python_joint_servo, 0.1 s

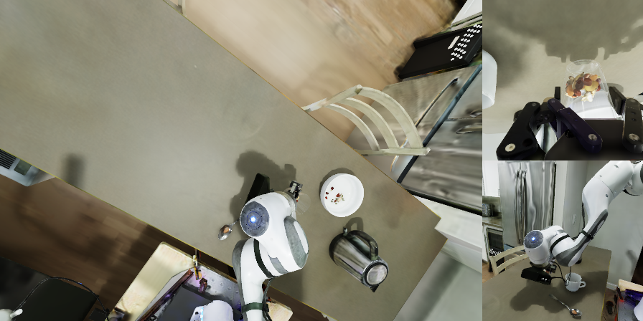R joints 6 20 14 -123 -58 126 140, 562 63 80, 22 -59 -78, 97 25 9, 69. Camera 576 465 771, -1 -24 -97, 57 -80 19
arm.servo_j([0.108, 0.343, 0.240, -2.146, -1.020, 2.196, 2.449])
arm.gripper.move(0.069)

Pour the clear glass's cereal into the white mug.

arm.servo_j([0.058, 0.239, 0.264, -2.208, -0.801, 2.230, 2.455])
arm.gripper.move(0.029)
